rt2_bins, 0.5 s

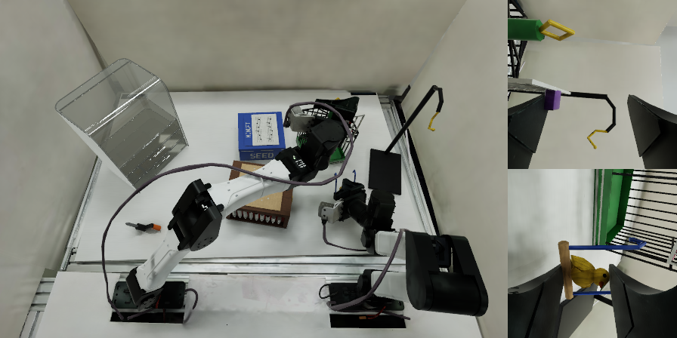R 321 -284 58, 79 41 -46, 47 10 88, 47. L 426 -241 303, 93 -36 -8, 8 -2 100, 87. Camera -80 2 882, 50 1 -87, 1 -100 -1

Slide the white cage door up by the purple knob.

0 130 129 129 128 127 128 137 128 128 129 128 128 128 2
